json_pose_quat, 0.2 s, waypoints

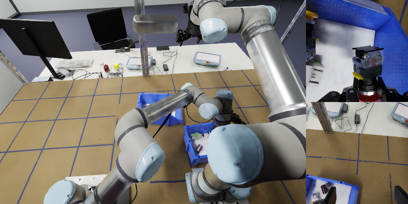R 579 -243 547, 50 0 -87, 9 -99 5, 87. L 218 -420 113, -43 -9 -90, -86 -27 44, 30. Camera -125 -33 915, 66 -1 -75, -5 -100 -3
{"right": {"position": [0.579, -0.243, 0.547], "rotation": [0.012, 0.964, 0.051, 0.259], "gripper": 0.087}, "left": {"position": [0.218, -0.420, 0.113], "rotation": [0.169, 0.781, -0.582, -0.151], "gripper": 0.030}}

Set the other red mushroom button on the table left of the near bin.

{"right": {"rotation": [0.012, 0.965, 0.050, 0.259], "gripper": 0.088}, "left": {"position": [0.221, -0.421, 0.132], "rotation": [0.160, 0.783, -0.584, -0.143], "gripper": 0.000}}
